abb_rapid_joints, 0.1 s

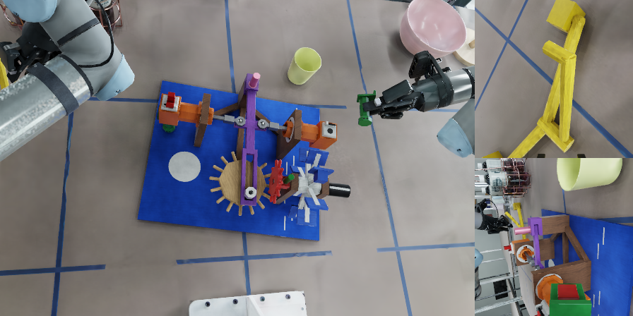R joints 54 -71 87 -158 216 -54, 515 -292 155, -11 92 -38, -11 -40 -91, 20. L joints -53 -132 -72 -61 -108 -66, 596 466 114, -27 54 -80, 50 -62 -60, 34. Camera 152 199 850, 32 -22 -92, -8 -98 20
T_ROB_R: MoveAbsJ [54.2,-71.1,86.8,-158.0,216.4,-54.0], vmax, fine, tool0;
T_ROB_R: g_MoveTo 19.8;
T_ROB_L: MoveAbsJ [-53.0,-131.9,-71.9,-60.5,-108.3,-66.1], vmax, fine, tool0;
T_ROB_L: g_MoveTo 33.9;

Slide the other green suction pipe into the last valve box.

T_ROB_R: MoveAbsJ [45.0,-80.0,97.0,-167.9,236.3,-91.6], vmax, fine, tool0;
T_ROB_R: g_MoveTo 0.6;
T_ROB_L: MoveAbsJ [-52.7,-132.2,-68.9,-63.3,-108.4,-67.0], vmax, fine, tool0;
